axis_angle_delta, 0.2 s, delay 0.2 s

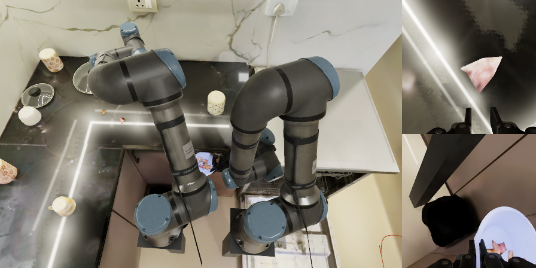R 258 -18 -58, -18 61 -77, 43 76 49, 7. L 696 362 16, -1 0 -100, -86 51 1, 25. Camera -145 17 977, 49 3 -87, 6 -100 1

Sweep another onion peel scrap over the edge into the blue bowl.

right position: 0.0 0.0 0.0; gripper: 0.0
left position: -6.6 -9.5 -0.2; rotation: 0.00 -0.03 -1.00 15.6; gripper: 2.3
